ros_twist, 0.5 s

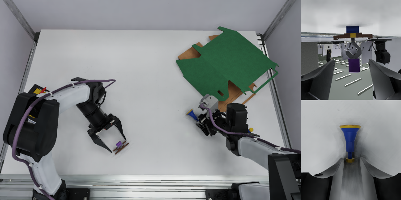R 293 -215 19, 56 54 -63, 70 -72 1, 32. L 190 119 69, -52 -48 -71, 65 -76 3, 59. Camera 1 -7 860, 42 0 -91, 1 -100 0

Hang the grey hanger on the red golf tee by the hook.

right_twist: {linear: {x: 0.001, y: -0.002, z: -0.001}, angular: {x: 0.00, y: 0.00, z: 0.00}}
right_gripper: {position: 0.032}
left_twist: {linear: {x: 0.001, y: 0.000, z: 0.000}, angular: {x: 0.00, y: 0.00, z: 0.00}}
left_gripper: {position: 0.059}
